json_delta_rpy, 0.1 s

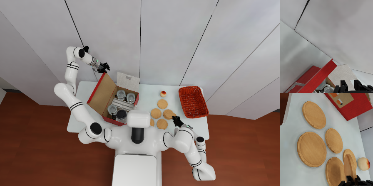R 259 -274 88, 70 41 -59, 64 1 77, 7. L 483 258 391, 31 -30 -90, 52 -75 42, 22. Camera -180 -20 1355, 46 3 -89, 7 -100 1

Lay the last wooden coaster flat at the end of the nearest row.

{"right": {"position": {"x": -16.2, "y": -9.3, "z": -4.1}, "rotation": {"roll": -3.3, "pitch": -1.7, "yaw": -2.5}, "grip": 0.00}}
